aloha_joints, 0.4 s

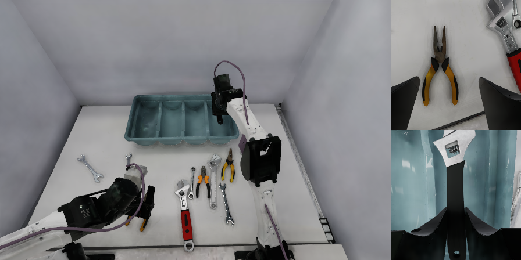R joints 13 139 135 -47 7 9, 583 -191 124, 65 1 -76, 2 -100 0, 23. L joints -55 60 39 -32 -19 -31, 183 119 98, 60 -27 -75, -31 -95 8, 86. Camera -52 -66 799, 62 -2 -79, -2 -100 0
[-0.957, 1.056, 0.684, -0.562, -0.340, -0.543, 0.93, 0.221, 2.420, 2.357, -0.822, 0.125, 0.159, 0.25]

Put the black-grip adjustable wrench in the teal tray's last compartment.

[-0.962, 1.115, 0.652, -0.603, -0.355, -0.539, 0.94, 0.207, 2.394, 2.343, -0.797, 0.125, 0.142, 0.00]
